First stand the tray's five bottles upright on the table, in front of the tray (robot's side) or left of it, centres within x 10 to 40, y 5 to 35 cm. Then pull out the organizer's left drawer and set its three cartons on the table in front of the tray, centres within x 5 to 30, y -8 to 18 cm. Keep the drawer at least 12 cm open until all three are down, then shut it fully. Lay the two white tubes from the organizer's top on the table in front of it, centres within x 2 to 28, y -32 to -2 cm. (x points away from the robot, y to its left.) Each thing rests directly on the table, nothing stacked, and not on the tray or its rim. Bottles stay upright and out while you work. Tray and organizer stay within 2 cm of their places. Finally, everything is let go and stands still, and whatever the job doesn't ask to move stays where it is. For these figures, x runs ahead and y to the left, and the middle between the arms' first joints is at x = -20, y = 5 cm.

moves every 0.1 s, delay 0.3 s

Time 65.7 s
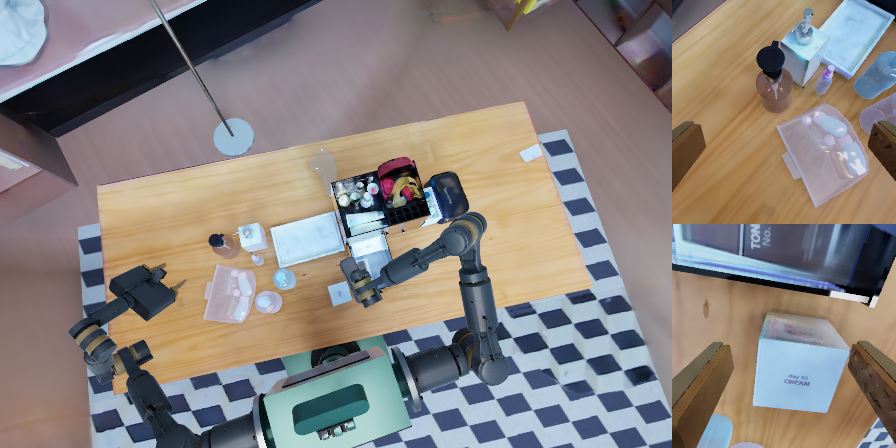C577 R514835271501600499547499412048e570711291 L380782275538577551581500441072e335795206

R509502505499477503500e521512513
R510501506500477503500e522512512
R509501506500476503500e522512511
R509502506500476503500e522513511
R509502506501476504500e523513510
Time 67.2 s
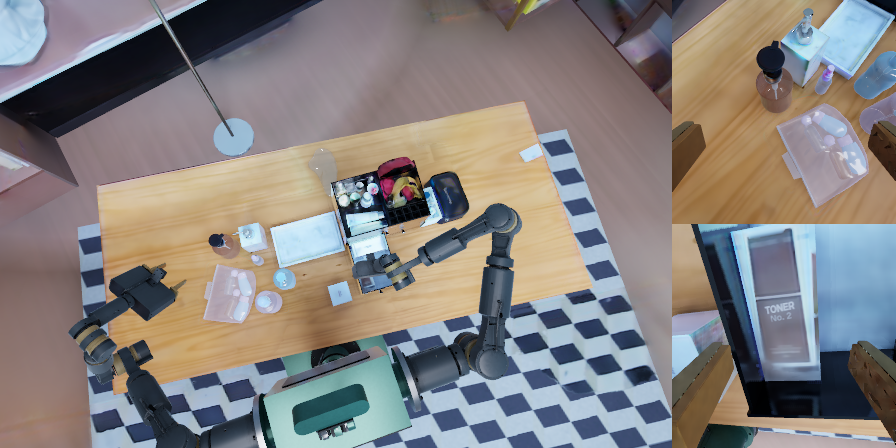C577 R528837281488599498598512518048e601729305 L380782275538577551581500441072e335795206

Re502501500
hold
hold
hold
hold
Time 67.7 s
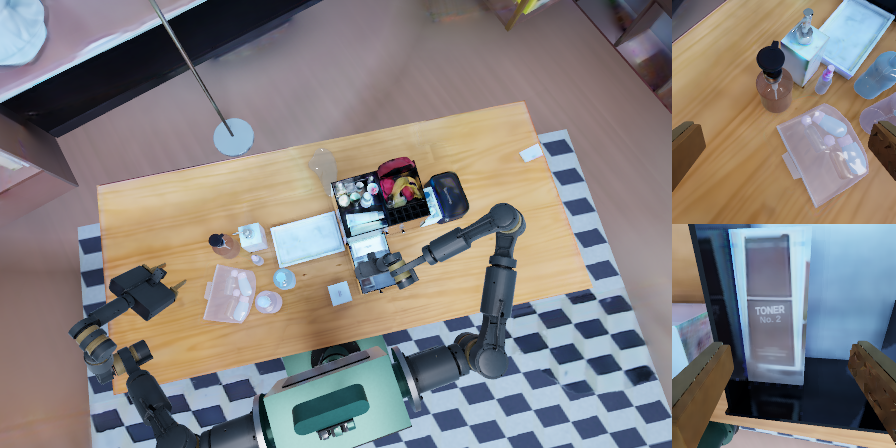C577 R530837282487599498595513528048e604732306 L380782275538577551581500441072e335795206

R498509501e497506503
R496529501e489517508
R497543497e483526511
R500535495e487521508
R501515497e495509503
R501503499
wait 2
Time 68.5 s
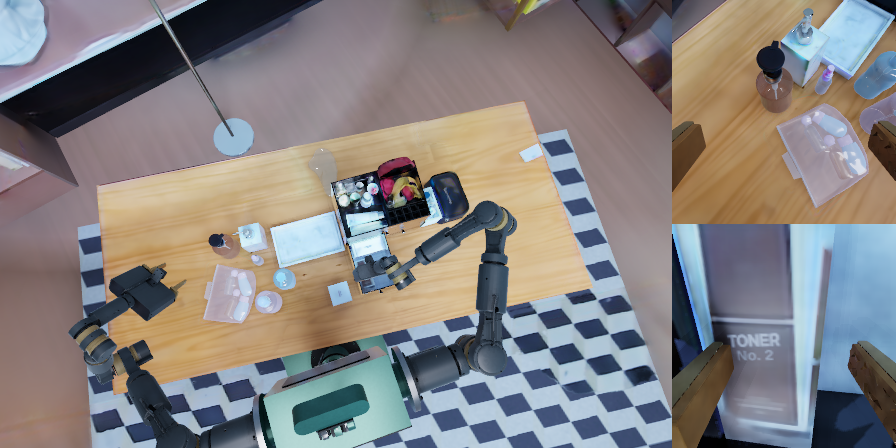C577 R529851281487599497595513528048e600740309 L380782275538577551581500441072e335795206

hold
hold
R500500500
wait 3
R502502500
R503502501
R504501501
R505501501
R507501502
R509501502
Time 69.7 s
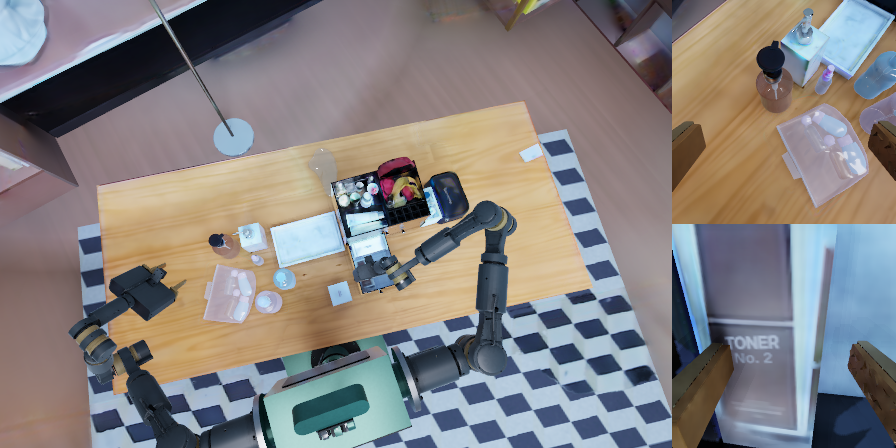C577 R529851281487599497595514529048e600740309 L380782275538577551581500441072e335795206

R509501503
R509501503
R510501503
R510501502
R510501502
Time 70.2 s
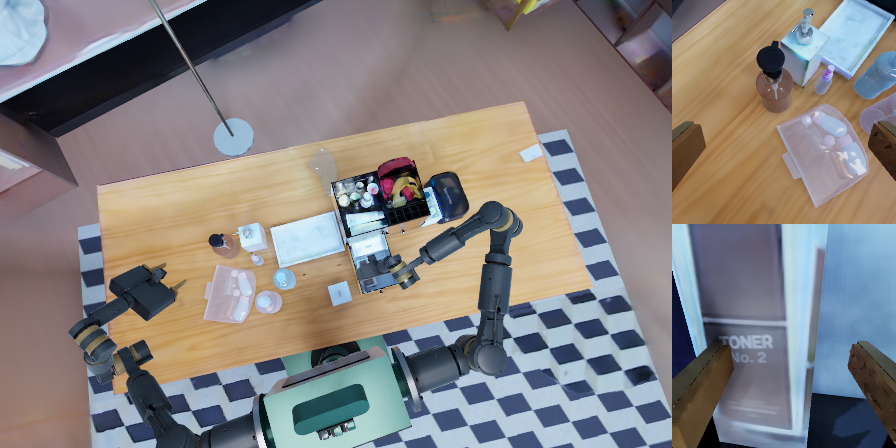C577 R532851282486599497595514529048e604740309 L380782275538577551581500441072e335795206

R510501503
R507501502
R503501500
R501489500
R501478500
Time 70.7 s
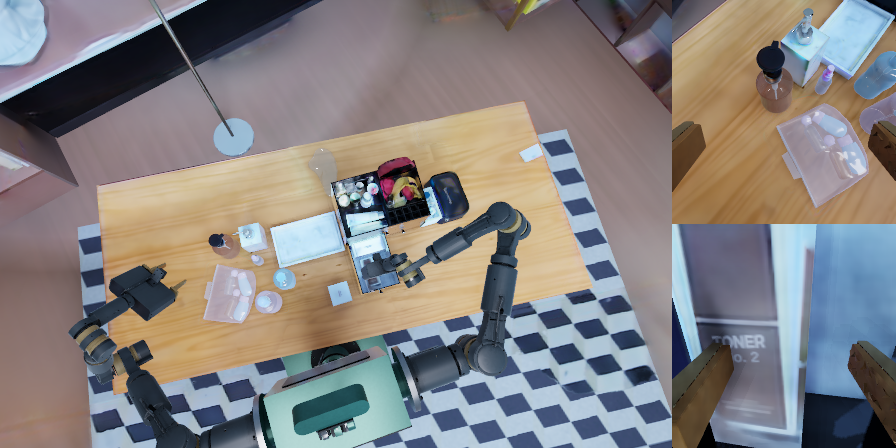C577 R536851283486599497595514529048e608739308 L380782275538577551581500441072e335795206

R489474497502501493523
R476473495504500485523
R480483496503498491515
R492495498
hold
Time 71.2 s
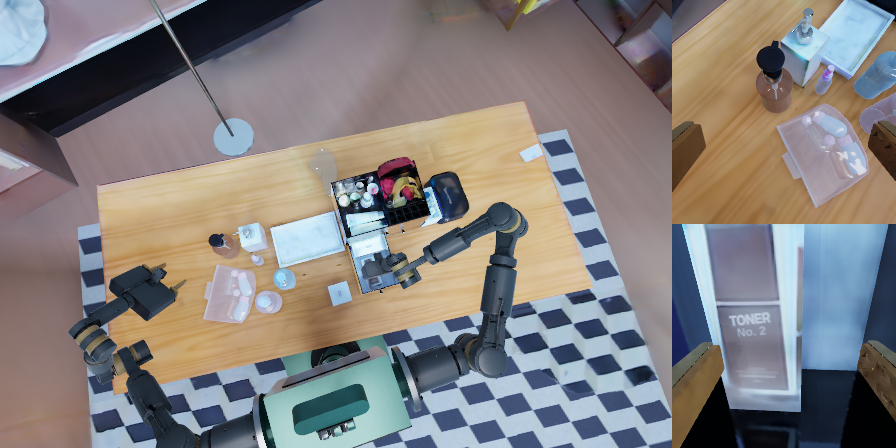C577 R536844282496600499596504527062e604734306 L380782275538577551581500441072e335795206

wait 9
R502504501
R505508501
R504511500
R502513500
R500514500
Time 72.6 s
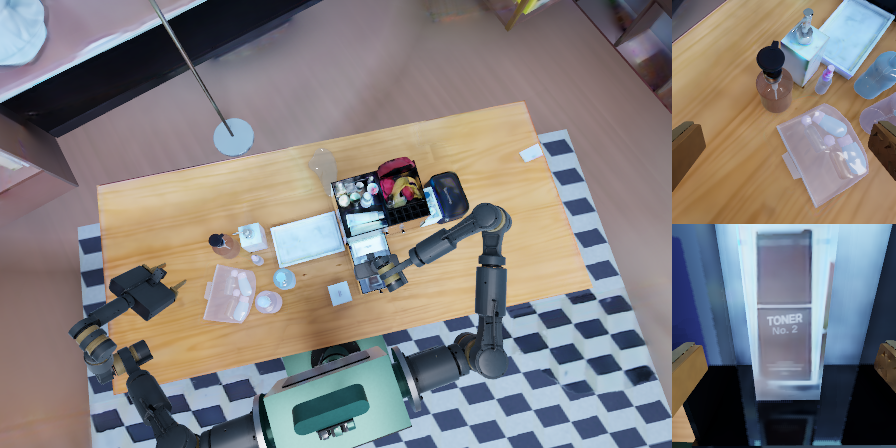C577 R532841282500600501596499528071e594731306 L380782275538577551581500441072e335795206

R500514499
R500514499
R501514500
R501511500
R500508499500500500495
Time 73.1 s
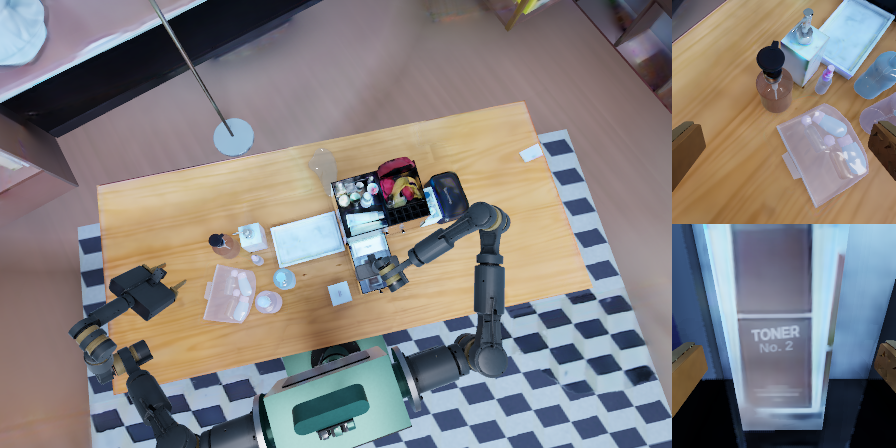C577 R533848282500600501596499528071e593735308 L380782275538577551581500441072e335795206

R499506499500500500495
R498504499500500500489
R497501499500500500489
R498500500500500500489
R499500500500500500489
